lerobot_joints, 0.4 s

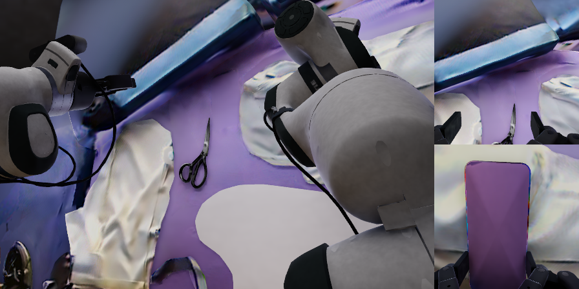R joints 10 37 4 -100 -15 137 5, 655 -170 78, 5 -13 -99, 31 -94 14, 72. L joints 4 1 -4 -122 0 151 -1, 664 304 345, 48 0 -88, 0 -100 0, 89. Camera 262 -246 893, 34 45 -83, 1 -88 -47
{"right_j1.pos": 10.1, "right_j2.pos": 36.8, "right_j3.pos": 4.1, "right_j4.pos": -100.2, "right_j5.pos": -15.0, "right_j6.pos": 136.9, "right_j7.pos": 5.4, "right_grip.pos": 81, "left_j1.pos": 4.2, "left_j2.pos": 1.2, "left_j3.pos": -4.2, "left_j4.pos": -121.8, "left_j5.pos": 0.4, "left_j6.pos": 151.2, "left_j7.pos": -0.8, "left_grip.pos": 100}

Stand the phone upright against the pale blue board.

{"right_j1.pos": 8.7, "right_j2.pos": 28.5, "right_j3.pos": 5.8, "right_j4.pos": -101.1, "right_j5.pos": -11.1, "right_j6.pos": 131.0, "right_j7.pos": 0.8, "right_grip.pos": 35, "left_j1.pos": 4.1, "left_j2.pos": -0.7, "left_j3.pos": -4.8, "left_j4.pos": -125.4, "left_j5.pos": -19.6, "left_j6.pos": 153.9, "left_j7.pos": 23.2, "left_grip.pos": 100}
